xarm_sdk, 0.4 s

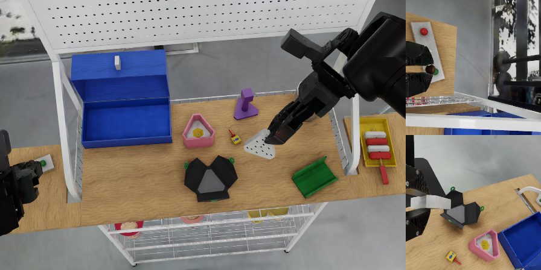R 518 -123 283, -27 61 -75, 81 -27 -51, 19. L 546 413 190, 64 9 -76, 7 -100 -5, 12. Camera 146 60 1100, 43 -5 -90, -11 -99 0
right.set_servo_cartesian([518.3, -122.7, 283.4, -145.5, -25.2, 55.3])
right.set_gripper_position(167)
left.set_servo_cartesian([546.4, 413.0, 190.4, -176.3, -40.0, 1.9])
left.set_gripper_position(105)

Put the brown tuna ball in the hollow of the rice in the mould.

right.set_servo_cartesian([518.3, -122.7, 283.4, -145.6, -25.2, 55.3])
right.set_gripper_position(65)
left.set_servo_cartesian([540.5, 337.6, 232.2, -173.7, -38.8, 1.4])
left.set_gripper_position(71)
